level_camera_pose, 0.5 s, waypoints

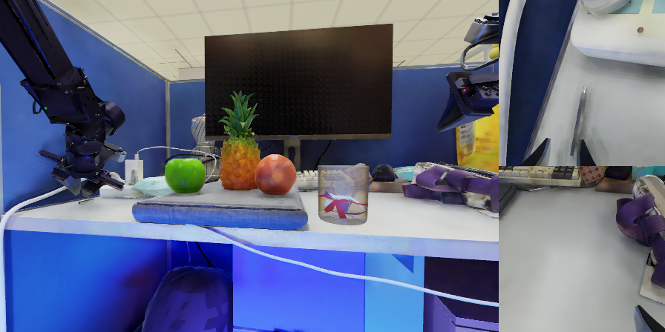R 307 -50 306, 1 43 90, 100 0 -1, 87. L -382 74 520, -45 70 55, 88 44 17, 19. Camera 99, 0 2 100, 100 0 0
R577487327501543590600500499087 L404519380455570555588544517019

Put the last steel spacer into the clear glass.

R577487327501543590600500499088 L404522381456571556589543516020
